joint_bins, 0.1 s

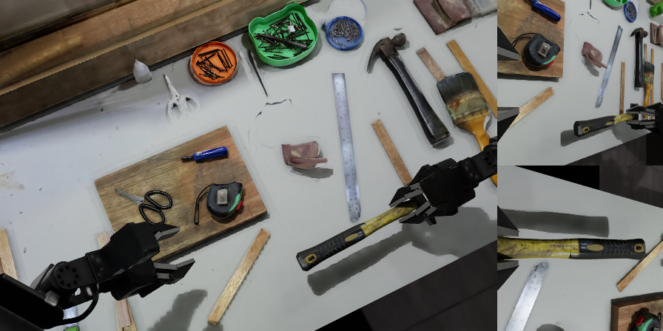R joints -55 -96 98 -116 -22 -7 39, 231 -314 82, 1 57 -82, 100 0 1, 25. L joints -44 64 -59 -130 38 38 -40, 334 74 183, 0 -71 -71, -100 0 0, 48. Camera 204 15 968, 25 -13 -96, -45 -89 0

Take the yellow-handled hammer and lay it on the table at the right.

129 126 130 137 129 117 129 0 128 128 128 128 128 128 128 115
